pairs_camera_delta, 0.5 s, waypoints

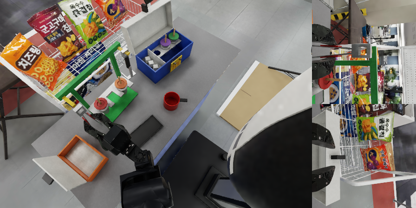R -24 -428 648, -48 -15 86, 72 -63 29, 40. L -237 55 567, -80 -43 42, 59 -72 38, 28. Camera 704, 0 -42 -91

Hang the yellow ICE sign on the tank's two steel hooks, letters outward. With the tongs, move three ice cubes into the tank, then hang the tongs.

R: position x=-18 y=-2 z=+36 rotation rx=+0.0 ry=+0.0 rz=+0.0 grip=-1 | L: position x=-19 y=-15 z=+4 rotation rx=+0.4 ry=+1.1 rz=+0.0 grip=-3
